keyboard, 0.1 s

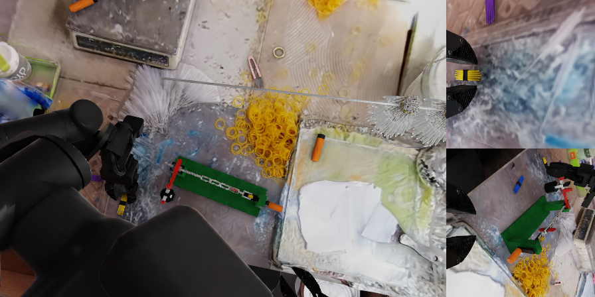R 163 1118 -136, -48 57 66, 81 0 59, 29. L -270 1210 65, -11 88 -45, 97 0 -24, 29. Camera 1229, 0 99 16, 100 0 0

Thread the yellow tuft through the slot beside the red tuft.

L> f2
